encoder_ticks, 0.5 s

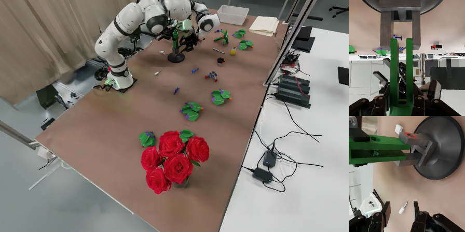R joints 22 51 38 -79 -5 76 -54, 266 -91 142, -66 -39 -64, 59 27 -76, 42. L joints -58 31 -43 -126 96 86 32, 186 -22 183, 96 -15 -25, 15 99 0, 35. Camera 859 -1159 866, -32 51 -80, 86 50 -3
2301,2629,2484,1148,1986,2914,1439,42,1392,2399,1554,612,3146,3022,2413,35

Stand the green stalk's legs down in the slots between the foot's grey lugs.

2301,2629,2484,1148,1986,2914,1439,42,1372,2450,1579,627,3168,3010,2385,0
